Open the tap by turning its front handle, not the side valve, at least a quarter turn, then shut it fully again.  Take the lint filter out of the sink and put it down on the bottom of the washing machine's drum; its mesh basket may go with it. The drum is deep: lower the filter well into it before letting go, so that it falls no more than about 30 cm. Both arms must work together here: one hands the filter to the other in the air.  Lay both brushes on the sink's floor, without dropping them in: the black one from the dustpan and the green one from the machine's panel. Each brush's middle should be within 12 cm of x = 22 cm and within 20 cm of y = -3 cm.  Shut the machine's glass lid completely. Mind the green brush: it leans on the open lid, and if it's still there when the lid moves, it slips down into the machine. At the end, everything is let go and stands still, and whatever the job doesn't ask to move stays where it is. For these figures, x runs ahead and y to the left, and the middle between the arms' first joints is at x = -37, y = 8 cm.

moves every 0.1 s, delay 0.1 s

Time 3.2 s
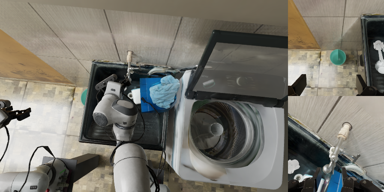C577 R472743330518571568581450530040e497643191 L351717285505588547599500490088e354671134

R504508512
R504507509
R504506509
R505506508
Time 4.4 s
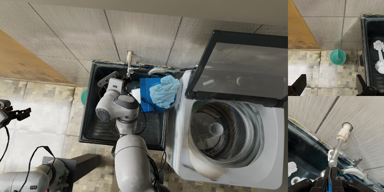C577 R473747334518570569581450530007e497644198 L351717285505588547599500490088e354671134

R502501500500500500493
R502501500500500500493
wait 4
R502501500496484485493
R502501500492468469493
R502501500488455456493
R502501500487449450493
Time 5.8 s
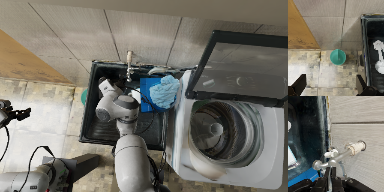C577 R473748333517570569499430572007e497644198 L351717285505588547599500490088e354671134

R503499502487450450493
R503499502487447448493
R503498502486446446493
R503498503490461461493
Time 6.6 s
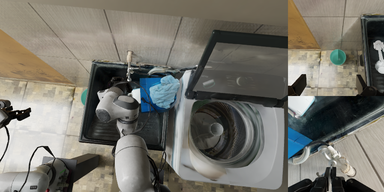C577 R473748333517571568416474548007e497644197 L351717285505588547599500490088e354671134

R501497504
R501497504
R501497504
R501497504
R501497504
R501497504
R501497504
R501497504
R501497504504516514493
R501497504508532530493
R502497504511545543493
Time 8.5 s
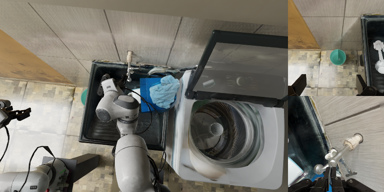C577 R473747334517570569545432558007e497644198 L351717285505588547599500490088e354671134

R503500500508538536493
R502500500507532530493
R502501500504520519493
R502501500502512511493
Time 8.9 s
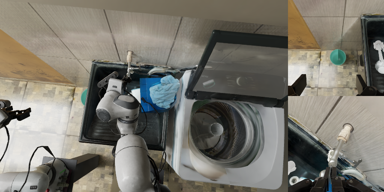C577 R473747334518570569583452528007e497644198 L351717285505588547599500490088e354671134

R502501500500506505529
R501501500500504503529
R501501500500503503529
R501500500499502502519
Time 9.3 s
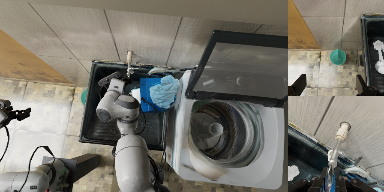C577 R473747334518570569586455524026e497644198 L351717285505588547599500490088e354671134

R501500500499501501510
hold
hold
hold
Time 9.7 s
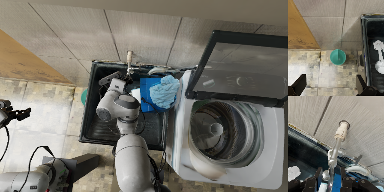C577 R474747334518571568587456522036e497644198 L351717285505588547599500490088e354671134

hold
hold
hold
hold
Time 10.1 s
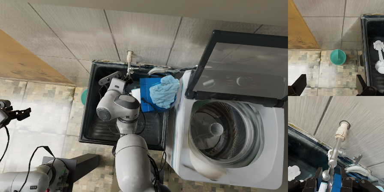C577 R474747334518571568587456523036e497644198 L351717285505588547599500490088e354671134

hold
R497486487500500499540
R493473474500499499540
R491460461500496495540
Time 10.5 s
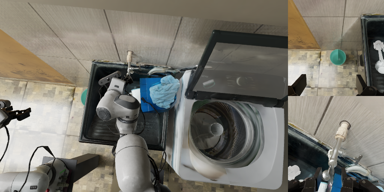C577 R473746334517572568587456524047e497644195 L351717285505588547599500490088e354671134

R491453449499493491540
R497464454499495491531
R502479463499498494522
R506493475499500496513
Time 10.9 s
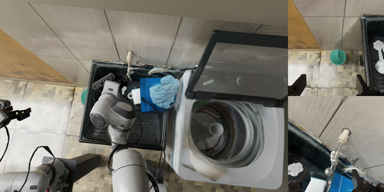C577 R468733325515570569582452530085e498642184 L351717285505588547599500490088e354671134

R508502483499501497500
R507505488499502497500
R506503490499502498500
R505500492
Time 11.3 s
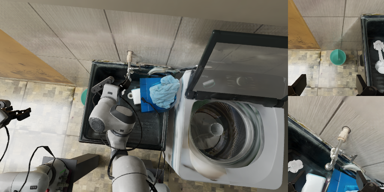C577 R470734323517571568582451531088e498642180 L351717285505588547599500490088e354671134

R502498494
R501497496
R500498498
hold
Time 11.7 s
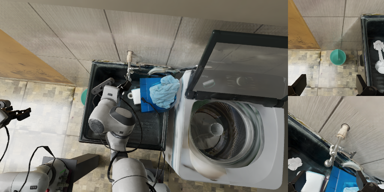C577 R470734321518571568581450530088e499642178 L351717285505588547599500490088e354671134

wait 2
R500501502
R500501502
R499501501
R499501501
R499501501
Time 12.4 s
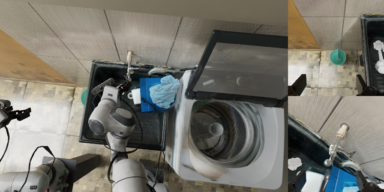C577 R470734321518571568581450530088e499642178 L351717285505588547599500490088e354671134

R499501501
R499501502
R502499502e500500501
R509494503500501499500e501500498
R519486504499503498500e502500494
R531475504499506496500e503501488
R542463502498508495500e505501481
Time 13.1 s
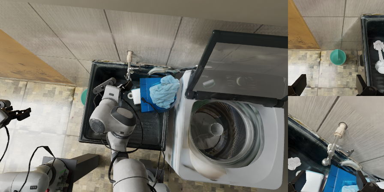C577 R475732322521571567582450527088e500642177 L351717285505588547599500490088e354671134

R551454498497509495500e506502474
R558449491495509495500e507503468
R562448483492508497500e507505464
R562449474490507499500e507506461
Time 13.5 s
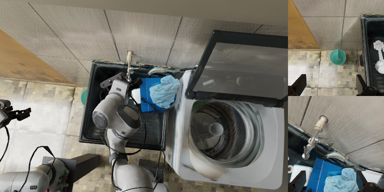C577 R491720320531573561583448521088e502643170 L351717285505588547599500490088e354671134

R558451465488505502500e507508458
R550454456486502505500e506510457
R540457449485499508500e506512456
R529460444486494511500e505514455
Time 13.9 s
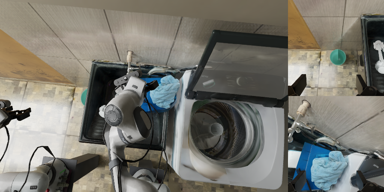C577 R507708309531582548587455522088e504646159 L351717285505588547599500490088e354671134

R517461442487490514500e504516456
R505462440488485517500e503518457
R494461440491481519500e502519459
R484460442494477520500e500520461
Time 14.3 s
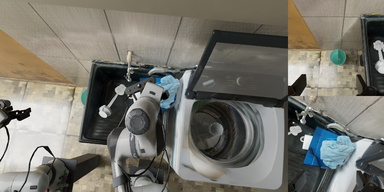C577 R511698291511592537590475536088e506650146 L351717285505588547599500490088e354671134

R477458444498474520500e499520463
R473457446501473519500e498520466
R471457450504473518500e498519470
R472458454506474516500e497518474
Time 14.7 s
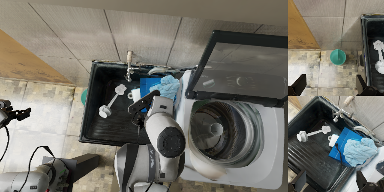C577 R503687274482592534581495558088e507656136 L351717285505588547599500490088e354671134

R474461460507476514500e496515478
R478465467508479512500e495512483
R483471475507483509500e494509488
R490478485506488506500e494505493
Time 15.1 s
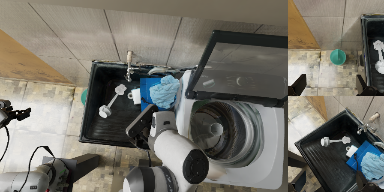C577 R495677262462587532566501575088e508661129 L351717285505588547599500490088e354671134

R496486493504493503500e493501497
R499491499503496501500
R501493502
R501494503
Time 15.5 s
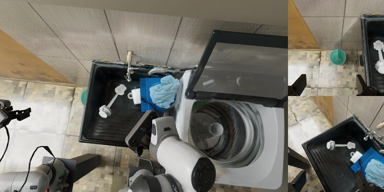C577 R493675259458585532562501578088e508662128 L351717285505588547599500490088e354671134

R502494503
R502494503
R502494503
R501495503
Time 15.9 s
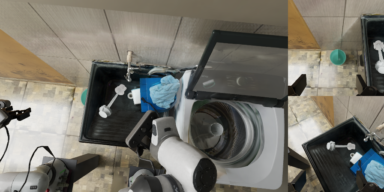C577 R494674259457584533561501579088e507662128 L351717285505588547599500490088e354671134

R500497502
R499499502
hold
hold
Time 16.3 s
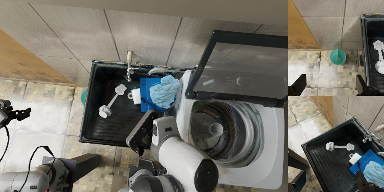C577 R494673260458584533561500579088e506661128 L351717285505588547599500490088e354671134

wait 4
L500500501e500498502
L501501505499500501500e499493507
L503502511497500502500e499484515
L506503519496500504500e498473526
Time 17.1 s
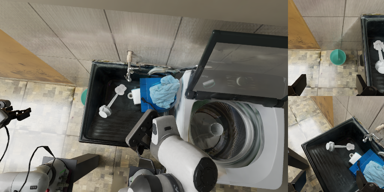C577 R494673260458585533561500579088e506661129 L351718285505589546599500490088e354669135

L511504529494500505500e498462539
L516506540493500507500e497453553
L522511549491500508500e497446568
L530517557490501508500e498443581
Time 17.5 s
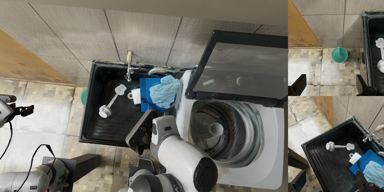C577 R494673260458584533561500579088e506661129 L354720291500591542599505489088e354661145

L539525563489503508500e501445594
L547534567489504508500e505449604
L556543569489505508500e509457612
L565554568489506507500e513467619
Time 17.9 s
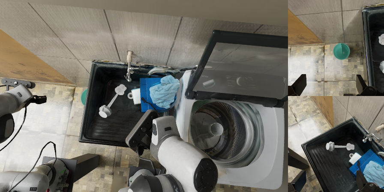C577 R494673260458584533561500579088e506661128 L366729306494594532598511484088e355649167

L574564565489507505500e517479622
L582573559489507504500e520491624
L587581551489508502500e524503622
L590587542489508501500e527515617
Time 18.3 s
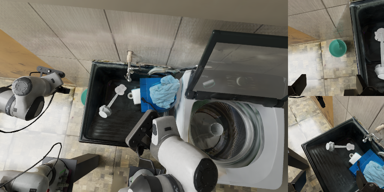C577 R494673260458584533561500579088e506661128 L389749319492597522596514474088e360644198

L591590533490507499500e530526611
L590591523490507498500e531534602
L587589514491506497500e530541592
L581585506491505497500e529545581
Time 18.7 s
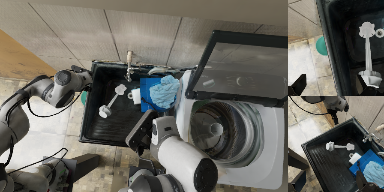C577 R494673260458584533561500579088e506661128 L415776323495599511593509465088e367650226

L574578501492504496500e527546569
L565568497493503496500e524544558
L555556497495502496500e520540546
L543543498497501497500e515532534
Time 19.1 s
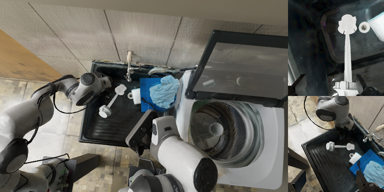C577 R493673260458584533561500579088e506661128 L432796319498600502592503461088e374659242

L530527502e510523523
L519513506e506514513
L511503508
L507498508
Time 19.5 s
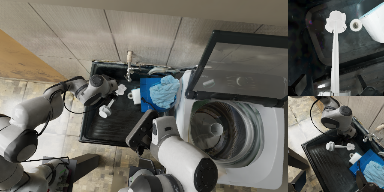C577 R494674260458584533561500579088e506661128 L440806317500600499592500460088e377666249

L505497507
L505498505
L504498505
L504499504
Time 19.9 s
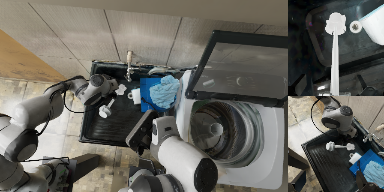C577 R494673260458584533561500579088e506661128 L441805318500600500592500460088e377667250

L503500503
L502501501
L502502500
L501501500
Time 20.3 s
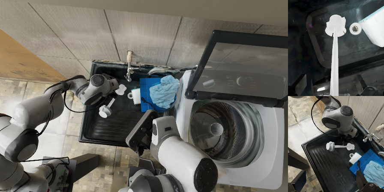C577 R494673260458584533561500579088e506661128 L441805319500600501592500460088e377667250

hold
hold
hold
hold
L500515500499500500467
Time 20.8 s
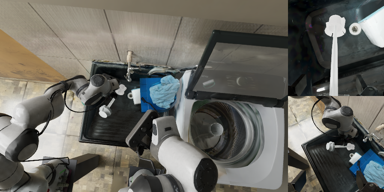C577 R494673260458584533561500579088e506661128 L442805319500600501592500460088e378668251

L500530500499500500467
L500544500499500500470
L500538501500500500481
L500541503500500500491
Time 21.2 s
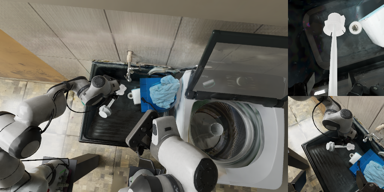C577 R494673260458584533561500579088e506661128 L442814318500600500592500460054e379671253

L500541504
L500544505
L500534505
L500536505
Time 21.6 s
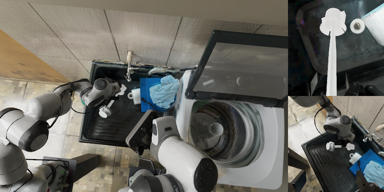C577 R494673260458584533561500579088e506661128 L442826318501600499592499460054e381678258

L500539505
L500534506
L500532505
L500528505
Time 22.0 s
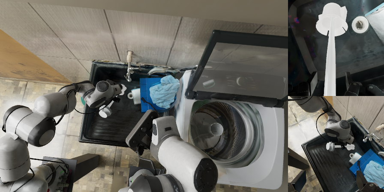C577 R494673260458584533561500579088e506661128 L442836318501600499592499460054e384685262

L499518506501500501460
L498510506501500501460
L498503506501500501460
L498500505501500501460
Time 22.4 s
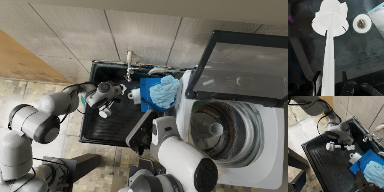C577 R494673260458584533561500579088e506661128 L442841318501600499592499460030e385689263

L497499504501500501469
L497499503501500501477
L497499503501500501477
L497499502501500501477
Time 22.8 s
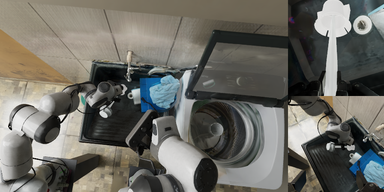C577 R494673260458584533561500579088e506661128 L442841319500600499592499460023e386689263

L498499501
hold
L498499500
L498499499
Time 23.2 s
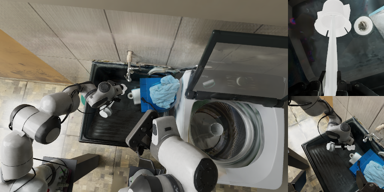C577 R494673260458584533561500579088e506661128 L442841319500600500592500460023e386689263

L498490499
L498480499
L498463497
L498449493
L497435487
L495427480
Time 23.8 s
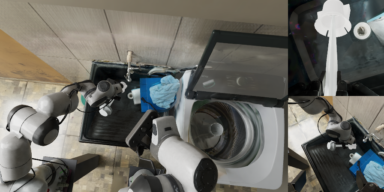C577 R493673260458584533561500579088e506661128 L443832322501600503591501460023e385684260

L493423476496500500490
L491422474496500500490
L489424473496501501490
L489426473496502501490
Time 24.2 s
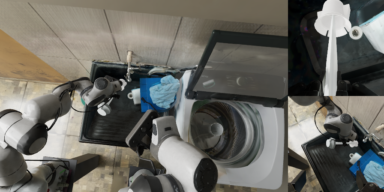C577 R493673260458584533561500579088e506661128 L444811320501600504592501461023e380671253

L490446475496502501490
L491467478496502501490
L492485481495502500490
L493495482495502500490
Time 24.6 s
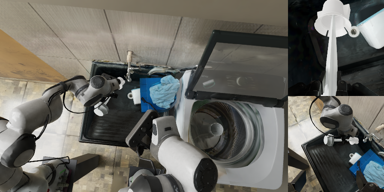C577 R493673260458584533561500579088e506661128 L443798318500600504592502461023e377663246

L495498485495502500490
L496497487495502499490
L498495490496502499490
L498494494
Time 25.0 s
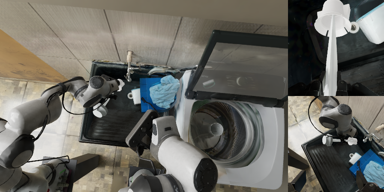C577 R493673260458584533561500579088e506661128 L442799315500600500592500460023e376662245

L498495497
L499497498
hold
hold
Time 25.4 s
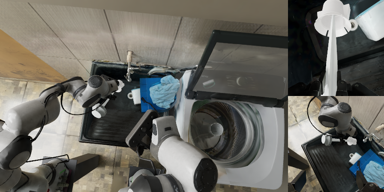C577 R493673260458584533561500579088e506661128 L441798314500600499591499459023e375662245

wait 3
L501501502
L501501502
L501501502
L501501502
L501501502
L502499502501499500490e501500500
L503493503501496501490e501498497
L505483504501491501490e501495493
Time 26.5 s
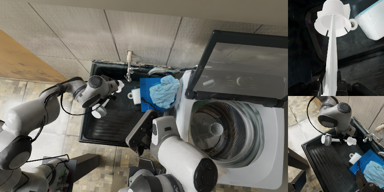C577 R493673260458584533561500579088e506661128 L441798314500600499591499460023e375661244

L508470504501485501490e501491488
L512457503502479502490e501487482
L515445501502475502490e500483476
L517436497502471502490e500481471
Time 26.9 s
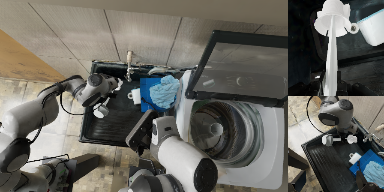C577 R493673260458584533561500579088e506661128 L443789315500600500597500476023e375659241

L518429494502468501490e499480468
L518425490502466501490e498480466
L518421485501464501490e497481465
L517420480501463501490e496482464
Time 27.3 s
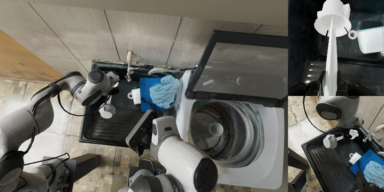C577 R494673260458584533561500579088e506661128 L449768313499600501600501509023e374653232

L517419476501462500490e496483463
L517420472501463500490e495485464
L515423469501464500490e494486465
L513427467500466500490e494488467
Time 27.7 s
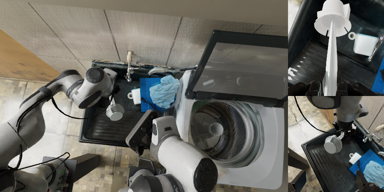C577 R494673260458584533561500579088e506661128 L454747306499600501592500540023e373649222

L511432467500468499490e493490469
L510439468500471499490e494492472
L507447471500474499490e494494476
L505456476500478500490e495495481
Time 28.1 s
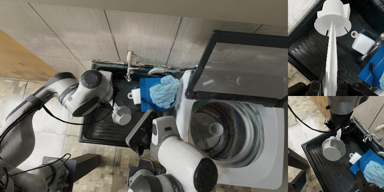C577 R494673260458584533561500579088e506661128 L458725293500600500574500568023e371645211

L503466482500482500490e496497486
L502477490500487500490e498499492
L502488497500491500490e500500498
L501494502500494500490
